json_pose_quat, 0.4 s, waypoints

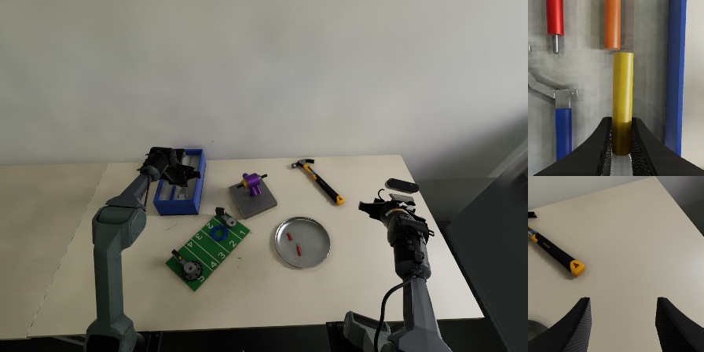R 288 -420 265, 71 -28 -65, -37 -93 -1, 47. L 527 232 104, 27 -2 -96, -2 -100 1, 13. Camera -111 -55 895, 64 -2 -77, -4 -100 0
{"right": {"position": [0.288, -0.420, 0.265], "rotation": [0.076, 0.892, -0.172, 0.411], "gripper": 0.047}, "left": {"position": [0.527, 0.232, 0.104], "rotation": [0.008, 0.991, -0.010, 0.136], "gripper": 0.013}}

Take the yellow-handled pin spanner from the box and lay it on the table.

{"left": {"position": [0.511, 0.242, 0.140], "rotation": [0.027, 0.983, 0.091, 0.156], "gripper": 0.009}}
